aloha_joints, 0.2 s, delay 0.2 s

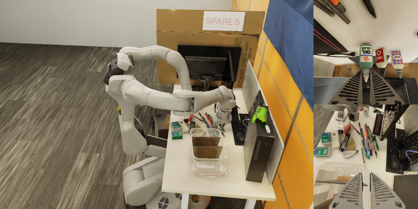R joints 44 -61 -137 -108 55 -29 46, 268 -176 185, 15 40 -90, 98 -15 9, 21. L joints -18 -10 157 -89 -20 68 -55, 357 302 99, 46 75 -47, -86 51 -2, 19. Base. Camera -366 -1378 1245, 17 81 -56, 98 -20 0
[-0.317, -0.167, 2.747, -1.554, -0.351, 1.186, -0.962, 0.15, 0.766, -1.069, -2.392, -1.892, 0.962, -0.505, 0.800, 0.18, 0.000, 0.000, 0.000]

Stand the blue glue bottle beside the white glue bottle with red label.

[-0.290, -0.168, 2.753, -1.530, -0.346, 1.185, -0.957, 0.05, 0.766, -1.069, -2.392, -1.892, 0.962, -0.505, 0.800, 0.18, 0.000, 0.000, 0.000]
